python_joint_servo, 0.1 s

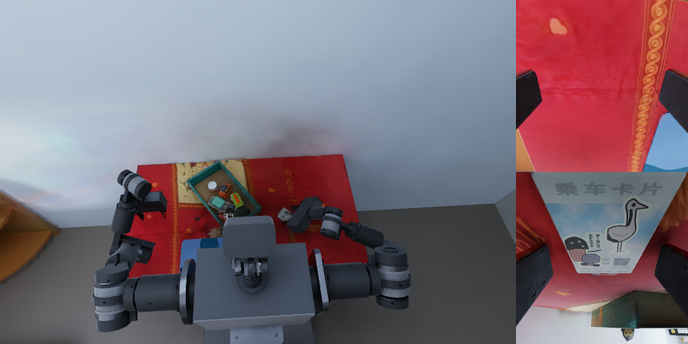R joints 125 -66 29 113 34 -73 17, 368 -167 19, 35 45 -82, -79 61 0, 73. L joints -120 -77 111 -114 -32 136 -38, 372 416 91, -2 0 -100, 3 -100 0, 86. Camera -168 -16 1268, 53 -2 -85, -6 -100 -2
right.servo_j([2.176, -1.156, 0.507, 1.977, 0.587, -1.280, 0.295])
right.gripper.move(0.073)
left.servo_j([-2.098, -1.350, 1.937, -1.985, -0.558, 2.373, -0.670])
left.gripper.move(0.086)

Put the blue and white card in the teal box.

right.servo_j([2.171, -1.157, 0.504, 1.975, 0.577, -1.276, 0.297])
